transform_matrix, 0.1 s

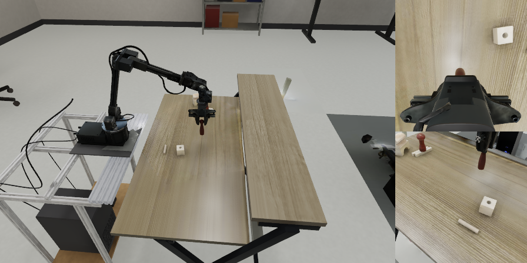R 348 16 108, -1 0 -100, -100 -6 1, 17. Camera 399 -737 671, -7 77 -63, 100 8 -1
matrix: 0.056 -0.998 -0.011 0.348 -0.998 -0.056 0.000 0.016 0.000 0.011 -1.000 0.108; gripper: 0.017

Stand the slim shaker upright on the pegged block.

matrix: 0.044 -0.999 -0.009 0.321 -0.999 -0.044 0.001 -0.010 -0.001 0.009 -1.000 0.111; gripper: 0.000
